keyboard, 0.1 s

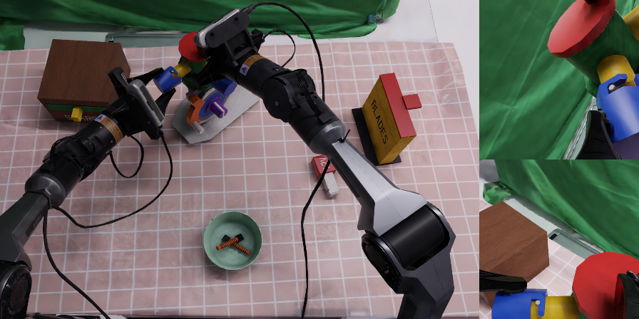R -54 639 477, -59 42 69, 76 0 65, 15. L -136 702 434, 57 24 79, 44 72 -53, 35. Camera 912, 1 93 37, 100 -1 0

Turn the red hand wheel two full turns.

R> w2 x15 L> x35
